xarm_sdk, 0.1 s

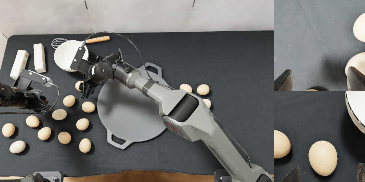R 371 196 71, 16 54 -83, 96 -28 0, 56. L 288 351 96, 29 -8 -95, -38 -92 -4, 56. Camera -2 -8 866, 38 2 -92, -1 -100 -2
right.set_servo_cartesian([370.6, 196.0, 71.2, -179.8, -34.3, 73.3])
right.set_gripper_position(477)
left.set_servo_cartesian([288.2, 350.6, 96.1, -177.7, -17.2, -23.3])
left.set_gripper_position(479)

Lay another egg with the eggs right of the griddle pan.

right.set_servo_cartesian([369.1, 199.1, 75.3, -179.9, -35.0, 73.8])
right.set_gripper_position(471)
left.set_servo_cartesian([286.4, 349.8, 95.6, -178.0, -16.9, -23.3])
left.set_gripper_position(483)
